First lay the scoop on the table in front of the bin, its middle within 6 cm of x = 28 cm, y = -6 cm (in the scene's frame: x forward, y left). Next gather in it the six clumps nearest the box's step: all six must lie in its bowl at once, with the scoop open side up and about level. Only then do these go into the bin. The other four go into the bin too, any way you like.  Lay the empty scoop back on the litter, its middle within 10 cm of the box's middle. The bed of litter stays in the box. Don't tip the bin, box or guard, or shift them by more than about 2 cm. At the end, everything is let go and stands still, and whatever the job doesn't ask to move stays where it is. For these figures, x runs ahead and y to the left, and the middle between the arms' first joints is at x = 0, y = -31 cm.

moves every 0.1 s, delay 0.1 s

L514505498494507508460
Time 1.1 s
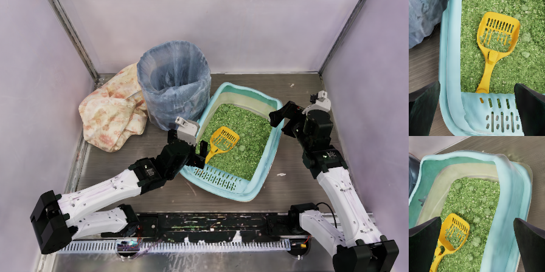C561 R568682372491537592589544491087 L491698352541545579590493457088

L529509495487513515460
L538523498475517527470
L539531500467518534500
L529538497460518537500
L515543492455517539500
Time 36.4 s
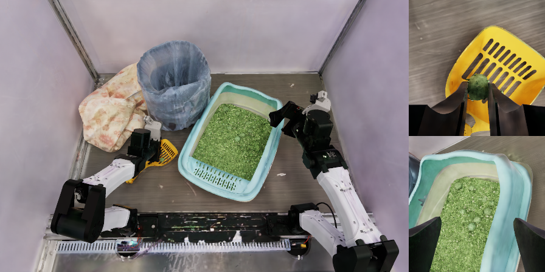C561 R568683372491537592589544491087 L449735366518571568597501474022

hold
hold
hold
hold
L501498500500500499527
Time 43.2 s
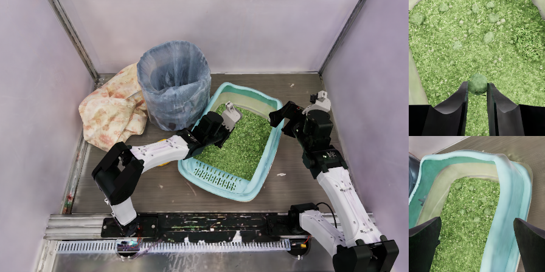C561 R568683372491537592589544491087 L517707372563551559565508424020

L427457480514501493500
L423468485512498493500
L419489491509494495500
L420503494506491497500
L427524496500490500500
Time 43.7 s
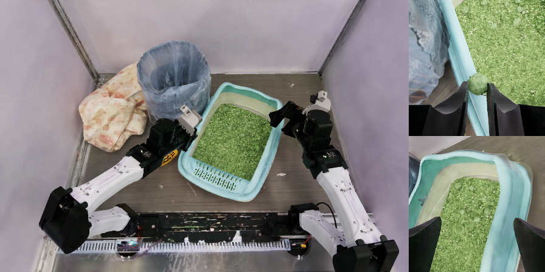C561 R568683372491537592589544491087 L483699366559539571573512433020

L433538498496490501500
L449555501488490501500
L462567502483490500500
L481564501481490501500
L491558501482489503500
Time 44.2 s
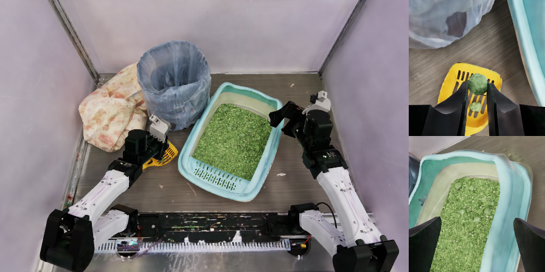C561 R568683372491537592589544491087 L460723364542555572585504447020

L498537500488490503500
L499523502492491503500
L502510501497495501500
L503505502498497500500
L503500504
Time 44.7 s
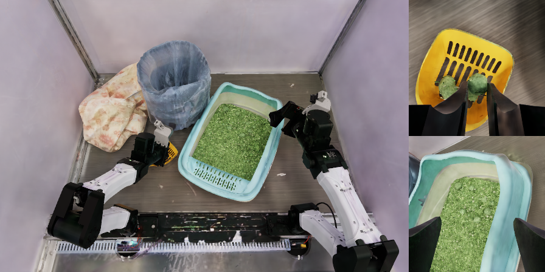C561 R568683372491537592589544491087 L458735362533568566589501454020

L504499504
L505497504
L505496504
L505496504
L505496504
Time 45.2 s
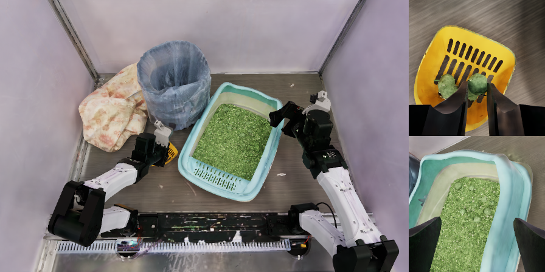C561 R568683372491537592589544491087 L458736362532569565589501455020

L504496505
L503496505
L502495505
L502495505
L502495504
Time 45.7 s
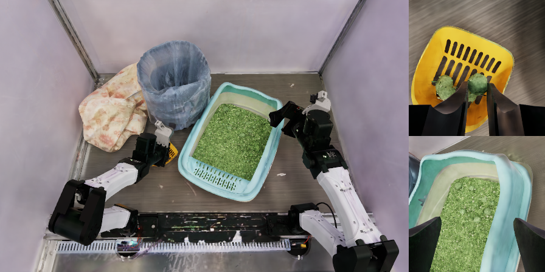C561 R568683372491537592589544491087 L459736362533568565589500455020

L501495504
L501496503
L501498501
hold
hold
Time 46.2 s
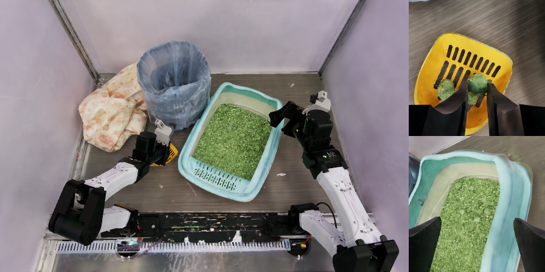C561 R568683372491537592589544491087 L459735363533567566589500455020

hold
L500500499500500500524
L500499499500500500524
L503474505508507497519
L506449510516513494500
L514418517525514495500
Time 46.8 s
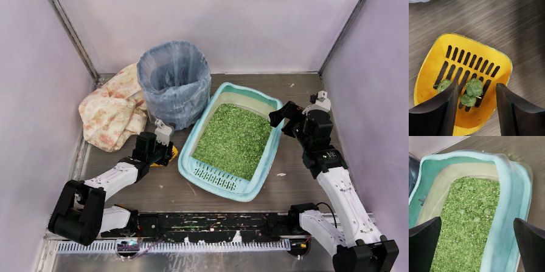C561 R568683372491537592589544491087 L460731364536564567588500452043

L520399522531513497500
L538409518526513499500
L551429512518513501500
L567456506508513502500
L576472505502513503500
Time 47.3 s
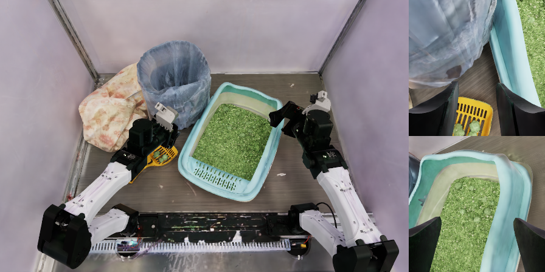C561 R568683372491537592589544491087 L477695372554534577579511439043

L582490506497512504500
L585500508495511505500
L583518514491506505500
L581532518489503505500
L573549524487499505500
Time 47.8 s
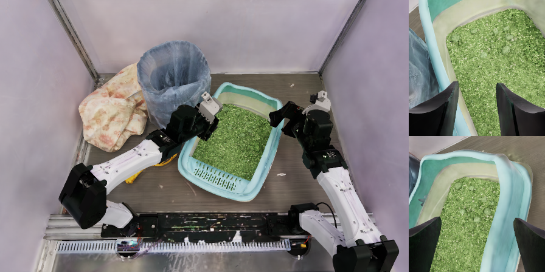C561 R568683372491537592589544491087 L514694375566540564565511425043

L567559527486496505500
L558567528486494505500
L554570528487493504500
L538569520488493504500
L524567513488493505500
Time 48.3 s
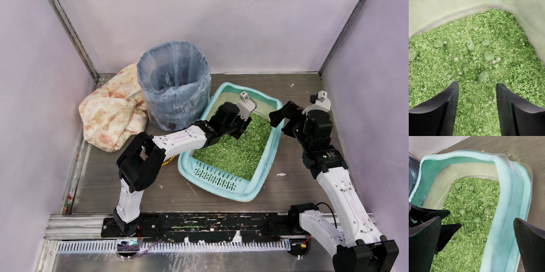C561 R568683372491537592589544491087 L541719386561554558567503426043

L506554504490494506500
L498540500492495506500
L494524498495496504500
L495514498497498503500
L496509499498498502500
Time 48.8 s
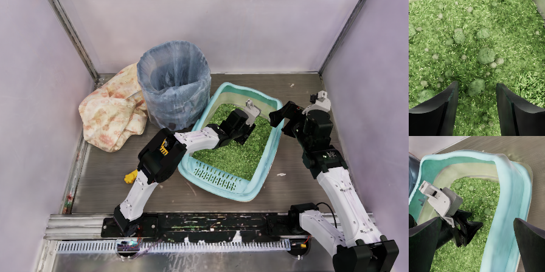C561 R568683372491537592589544491087 L542734387556562555570500429043

L496508499499499502500
L496508499499499503500
L496508499
L496508499499499503500
L497508499
L497508499
L497507498
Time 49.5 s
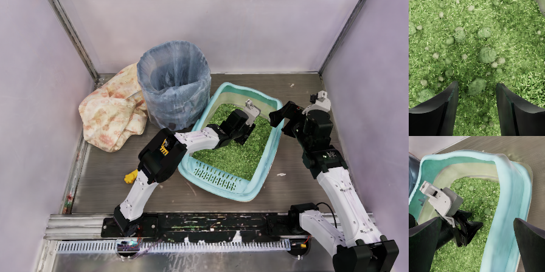C561 R568683372491537592589544491087 L542735386555563556571501429043

L498504499
hold
hold
hold
L499507499499500501494
L498515498498500502494
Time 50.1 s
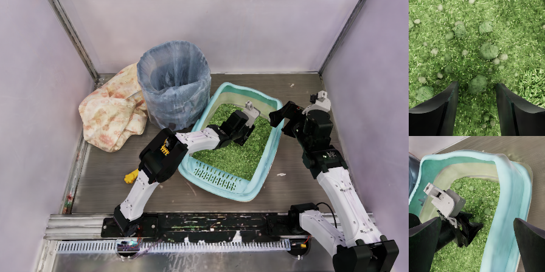C561 R568683372491537592589544491087 L541737386554564555571501430042

L499513499498500502489
L498510499499500501489
L498508499499500501489
L496507499499500501489
L496507500499500501489
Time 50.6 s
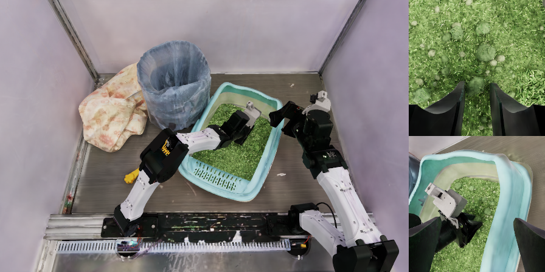C561 R568683372491537592589544491087 L542737386554564555571501429024

L496506500499500501489
L496506500499500501489
L496506500499500501490
L496503500499500500494
L496499501500500500494
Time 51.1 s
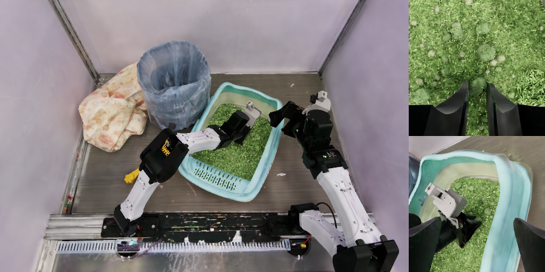C561 R568683372491537592589544491087 L542737386554564555571501429019

L496473501505503495494
L495446501509505491504
L476424492512506489500
L459404483514506487500
L444394477517504485500
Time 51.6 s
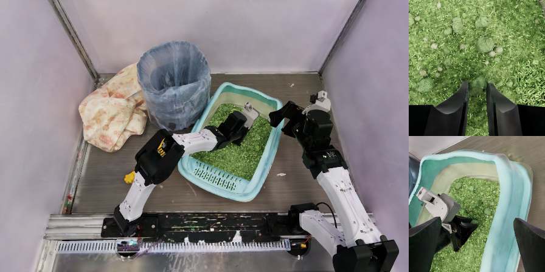C561 R568683372491537592589544491087 L536729381557561555569501427019

L439394476518503484500
L433410474518501485500
L429429472517501487500
L419453475515497489500
L413467480515494490500
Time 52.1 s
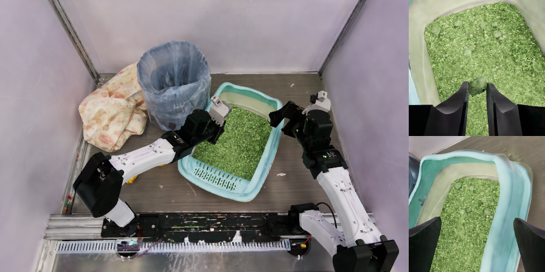C561 R568683372491537592589544491087 L509698371564540566571503429019

L410488489512490492500
L411504495510488494500
L418526503505486499500
L425544507500486503500
L436562510492487507500
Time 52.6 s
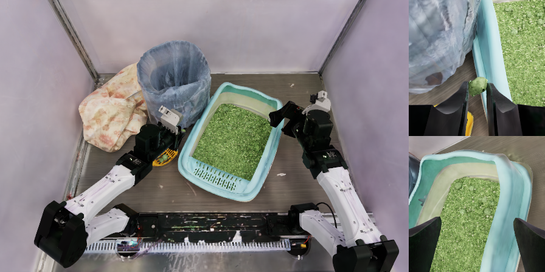C561 R568683372491537592589544491087 L472702369549533581585503448019

L442574511486489509500
L457574508483492509500
L468571503481495508500
L484551497486498505500
L492534496490500503500
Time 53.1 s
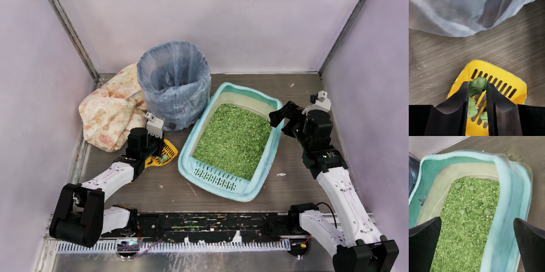C561 R568683372491537592589544491087 L454731371530559574592501462019

L497517497496500501500
L498510498498501501500
L498504499
L498501500
hold
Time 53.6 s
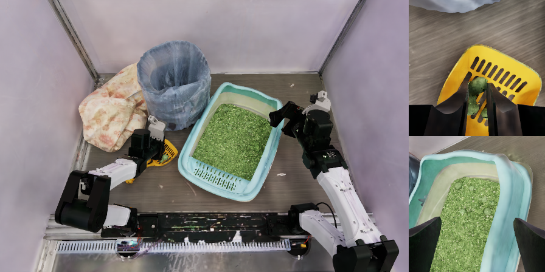C561 R568683372491537592589544491087 L453736370529564571592500462019

hold
hold
hold
hold
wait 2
L501501498
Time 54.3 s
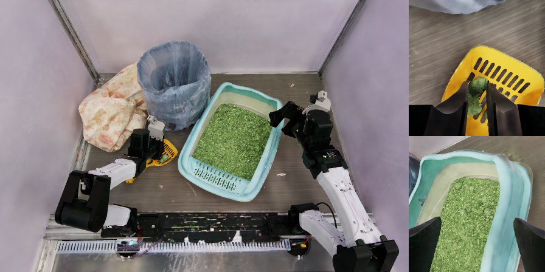C561 R568683372491537592589544491087 L453736371529563572592501462019

L501501498
hold
hold
hold
hold
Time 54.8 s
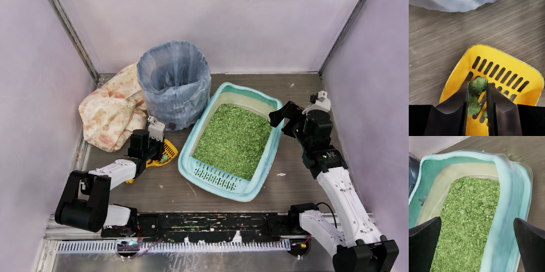C561 R568683372491537592589544491087 L453736370530564571592501461019

L500498500500499499520
L500497500500499499520
L502480500506499499517
L504463500511498498500
L520430502519501495500
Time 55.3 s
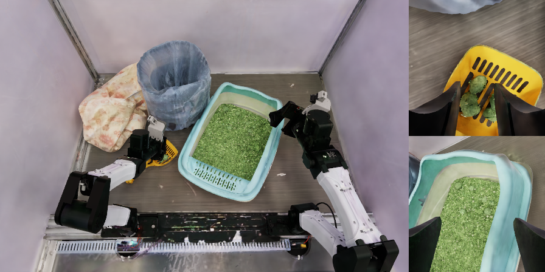C561 R568683372491537592589544491087 L453732371531560574592501461038

L535408505524504493500
L554409501521508492500
L562413501517509492500
L570435501508509495500
L575455502501509499500
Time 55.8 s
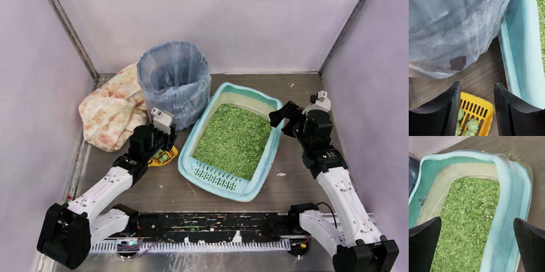C561 R568683372491537592589544491087 L474699371548531582585507448038

L583476507496508503500
L587492511493506506500
L586512518490502508500
L584524523489498509500
L573540533488493509500
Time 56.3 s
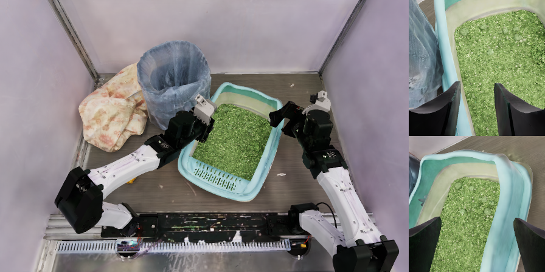C561 R568683372491537592589544491087 L510694376557539572575509435038

L563553539488489510500
L541565549488486509500
L523572557488484508500
L512571543486490504500
L506566530483495501500
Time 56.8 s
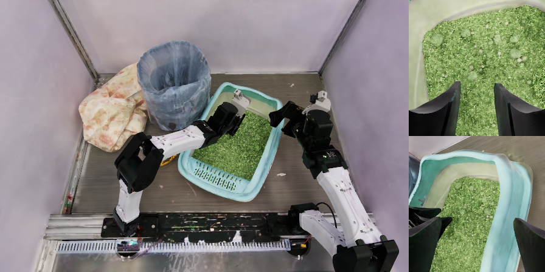C561 R568683372491537592589544491087 L530720392545556569579510440038

L500550513485498499500
L502535501488500498500
L503520495492500498500
L503513496495499499500
L502511497496499500500
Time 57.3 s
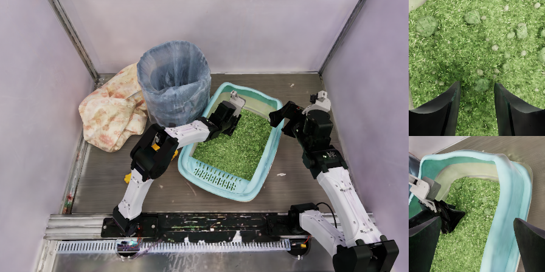C561 R568683372491537592589544491087 L527733396544564563580503440038

L502511497496499500500
L502511497497498501500
L502510497497498501500
L501510498497498501500
L501509498497498501500
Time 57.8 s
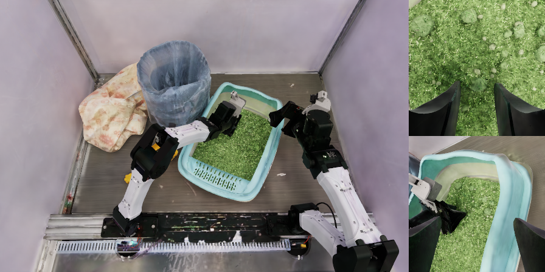C561 R568683372491537592589544491087 L528734396545565562580502440038

L501508498497498501500
L501503499
L502497501
L501497501
hold
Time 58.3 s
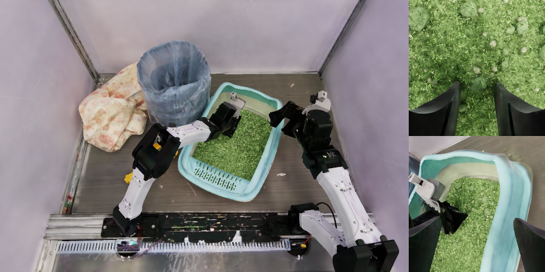C561 R568683372491537592589544491087 L528736395543567561581500441038

hold
hold
hold
L499509499500500501494
L498518498498500502494
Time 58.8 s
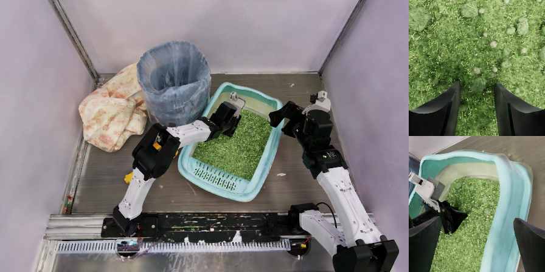C561 R568683372491537592589544491087 L527736396543567561581501442037

L499515498499501502489
L499511498499501501489
L499509498499501501489
L498508497499501502489
L498508497499501502489
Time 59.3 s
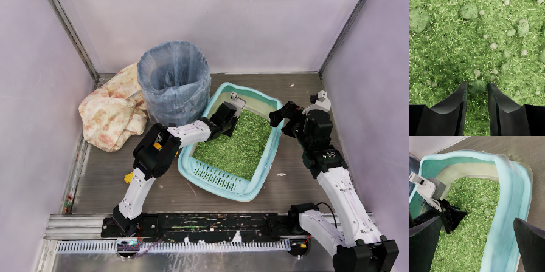C561 R568683372491537592589544491087 L528737396543566561581501442020

L498507497499501502489
L498507497499501502490
L498507497499501502494
L498504497499501501494
L498500498500501501494
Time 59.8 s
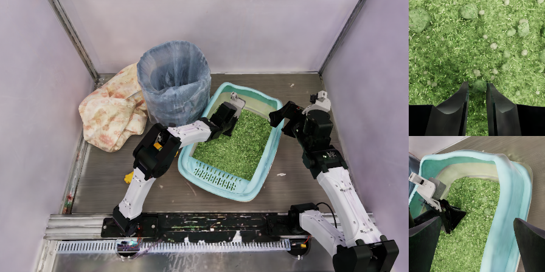C561 R568683372491537592589544491087 L528737396543566561581501442019

L495478496508500506504
L491455494517499511500
L493431474521503508500
L495408455522509501500
L488396442519515491500
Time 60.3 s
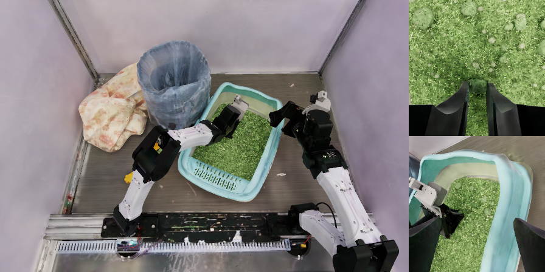C561 R568683372491537592589544491087 L527730389539564566579514440019

L481393441516518484500
L454410454514514483500
L435428464513510484500
L418453474512504487500
L411468481512500489500
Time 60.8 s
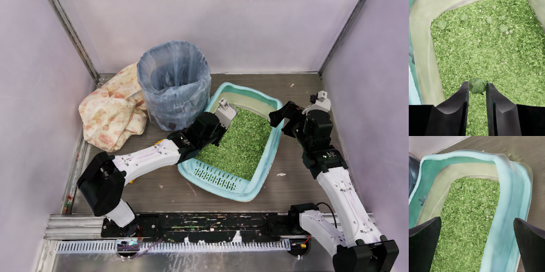C561 R568683372491537592589544491087 L509698370556545569574511433019

L412488486510497492500
L415504489509495494500
L422527493504493498500
L428545495499492501500
L440563496491493504500
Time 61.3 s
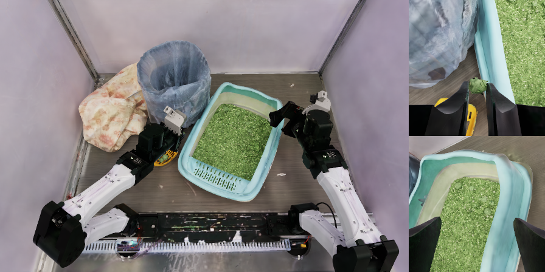C561 R568683372491537592589544491087 L472703367546539580584509447019

L447575497486494505500
L462574495483497505500
L473571493481498504500
L488550492485501503500
L495533493489501502500
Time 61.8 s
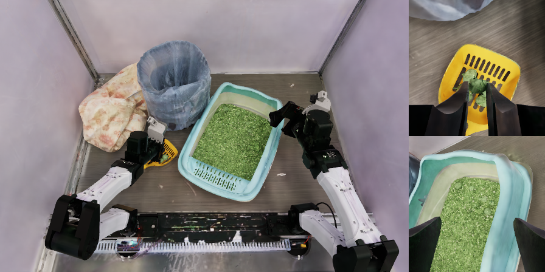C561 R568683372491537592589544491087 L454731365533563571590502456019

L499517494494502501500
L499511496497502500500
L500505497
L500502498
hold
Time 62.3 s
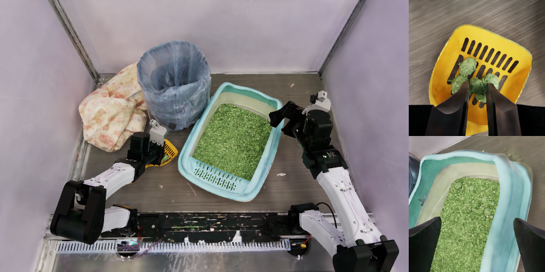C561 R568683372491537592589544491087 L454736364531568566590501457019

hold
hold
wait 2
L501500498
L501500498
hold
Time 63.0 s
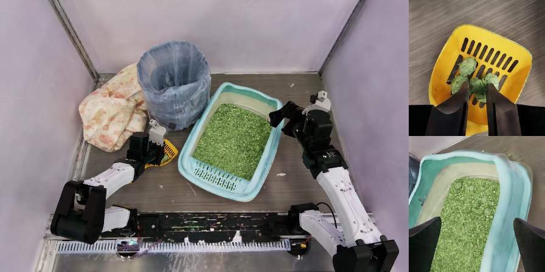C561 R568683372491537592589544491087 L454737363533568566589500455019

hold
L500498501
L500497502
L500498501
hold
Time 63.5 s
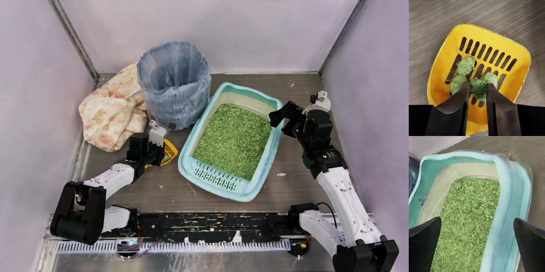C561 R568683372491537592589544491087 L454736363534567566589500455019

hold
hold
hold
hold
L500500500499500500525
L500499500499500500525
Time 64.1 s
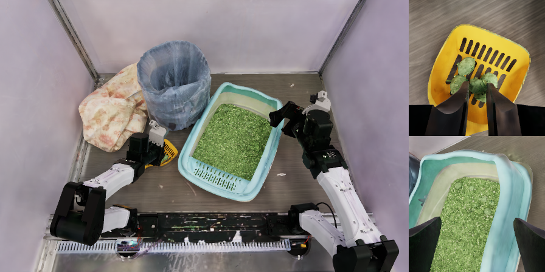C561 R568683372491537592589544491087 L454736363534567566589500455022

L502482501506500499520
L504465503512500498500
L519431511520503495500
L532408517525506493500
L550411518520510494500
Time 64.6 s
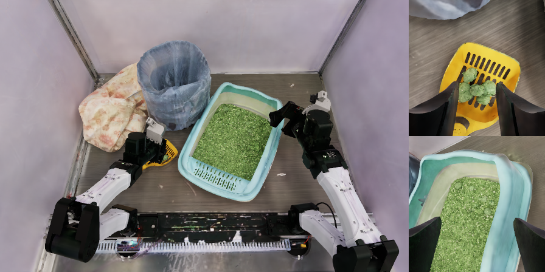C561 R568683372491537592589544491087 L457720366538552576588505452043

L559418519516512495500
L568438515508513498500
L574455512503514500500
L582473513498513502500
L587482514496512503500
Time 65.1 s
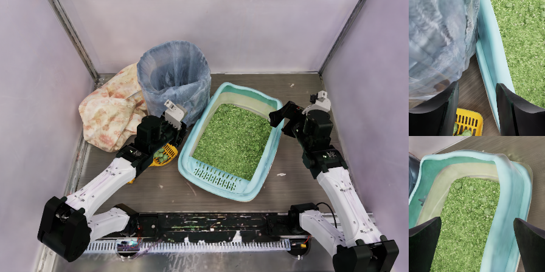C561 R568683372491537592589544491087 L486693372558536573575511435043

L589499518493509504500
L589511520491507505500
L585527523489503504500
L582537525487501504500
L576546526487498503500
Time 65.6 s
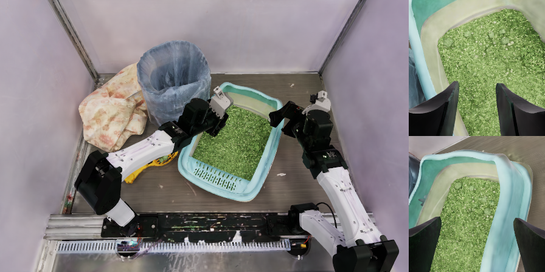C561 R568683372491537592589544491087 L521698380565546560564509424043

L573551528488497503500
L568557526489496502500
L565562525490495502500
L549563517491495503500
L535562510491495504500
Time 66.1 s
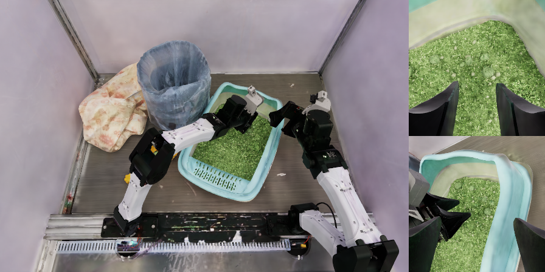C561 R568683372491537592589544491087 L548720392563555555564503424043

L516551500492496505500
L507538497494496505500
L503522496496497503500
L504513497498497502500
L505508497498498501500
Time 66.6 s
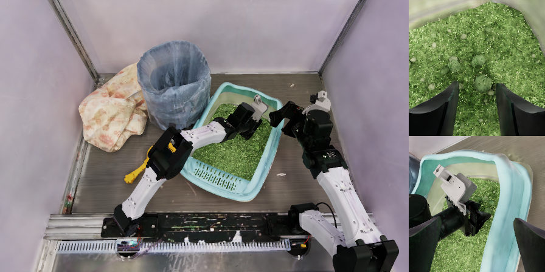C561 R568683372491537592589544491087 L549734392558563552566501425043

L505507497
L506507497
L506507497
L506507497
L504507497
L502505497
L500502499
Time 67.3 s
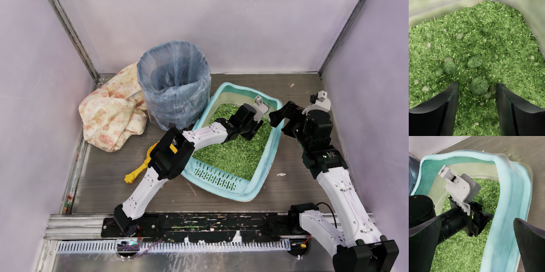C561 R568683372491537592589544491087 L551737391557564551566501425043

L500498501
hold
hold
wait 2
L499509500500500501494
L498518499498500502494
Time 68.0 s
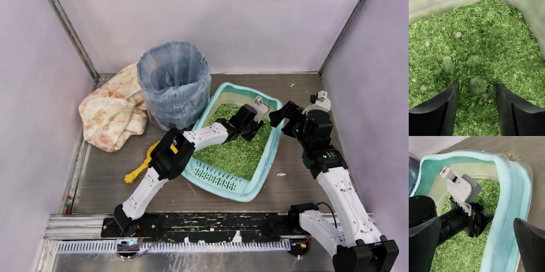C561 R568683372491537592589544491087 L551736391557564552567501426042

L498515499499500502489
L498512499499500501489
L498510499499500501489
L497509499499500502489
L497508499499500502489
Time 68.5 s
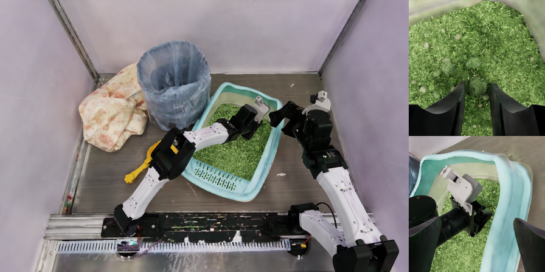C561 R568683372491537592589544491087 L551737391557564552567501426024

L497508498499500502489
L497508499499500502490
L497508498499500502490
L497504499499500501494
L498501499500500500494
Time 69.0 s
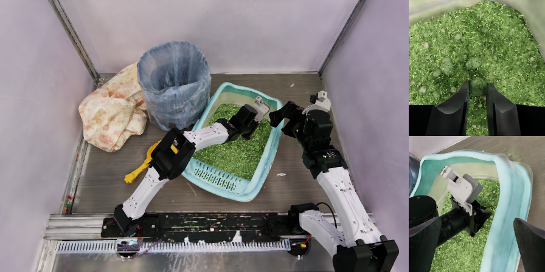C561 R568683372491537592589544491087 L551737391557564552567501426018

L494472502504502495494
L490444505508505490504
L470423495511505489500
L452403485513506488500
L438390480516504487500
